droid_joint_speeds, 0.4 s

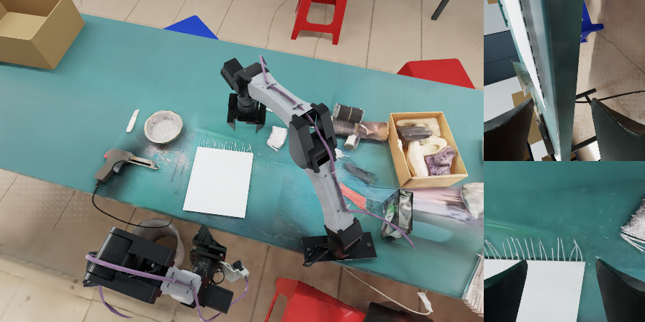R joints 30 135 123 -69 6 40, 405 -67 75, 19 -1 -98, -18 -98 -2, 71. L joints -113 113 35 -19 -65 -7, 70 84 1, 86 -31 -41, -39 15 -91, 59. Camera -145 -23 902, 46 -2 -89, -7 -100 -1

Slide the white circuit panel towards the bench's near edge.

[0.03, 0.20, 0.28, -0.11, 0.01, 0.03, 0.17, 0.00, 0.00, 0.00, 0.00, 0.00, 0.00, 0.34]
